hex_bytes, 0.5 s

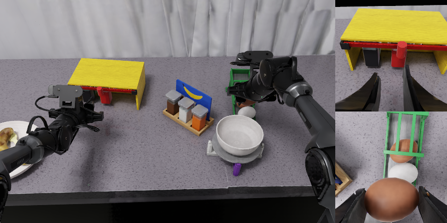R 233 589 676, -4 84 53, 100 2 5, 55. L -235 614 672, 9 36 93, 100 -1 -9, 30. Camera 726, 0 69 72, 100 0 0

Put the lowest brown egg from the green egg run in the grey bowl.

5CE6656AB8E47AB6407ED7CD6BF49885664479FB1F
